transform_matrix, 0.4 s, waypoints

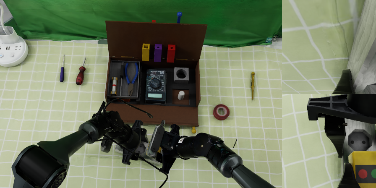R 253 -18 100, 12 56 -82, 98 -20 0, 40. L 267 20 28, -11 -50 -86, 97 -22 0, 54. Camera 11 9 1027, 42 3 -91, 7 -100 0
right matrix: 0.167 0.979 0.117 0.253 0.806 -0.203 0.556 -0.018 0.568 0.001 -0.823 0.100; gripper: 0.040
left matrix: 0.193 0.975 -0.113 0.267 0.840 -0.224 -0.495 0.020 -0.508 0.001 -0.862 0.028; gripper: 0.054

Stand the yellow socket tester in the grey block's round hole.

right matrix: 0.176 0.976 0.130 0.256 0.803 -0.219 0.555 -0.019 0.570 0.007 -0.822 0.100; gripper: 0.028
left matrix: 0.192 0.975 -0.109 0.267 0.846 -0.221 -0.485 0.020 -0.497 0.000 -0.868 0.028; gripper: 0.045
